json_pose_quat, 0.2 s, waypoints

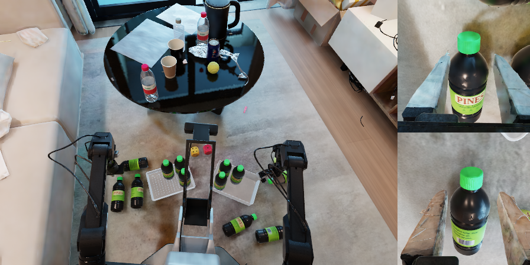R 400 -409 91, 0 -1 -100, 94 33 -1, 48. L 362 453 90, -1 0 -100, 15 -99 -1, 47. Camera -80 -4 1309, 53 2 -85, 6 -100 2
{"right": {"position": [0.400, -0.409, 0.091], "rotation": [0.002, 0.578, 0.816, -0.004], "gripper": 0.048}, "left": {"position": [0.362, 0.453, 0.090], "rotation": [0.003, -0.997, -0.074, 0.003], "gripper": 0.047}}

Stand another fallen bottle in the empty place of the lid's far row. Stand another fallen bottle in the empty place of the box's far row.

{"right": {"position": [0.404, -0.412, 0.089], "rotation": [0.003, 0.576, 0.818, -0.003]}, "left": {"position": [0.364, 0.457, 0.089], "rotation": [0.002, -0.998, -0.071, -0.002], "gripper": 0.048}}
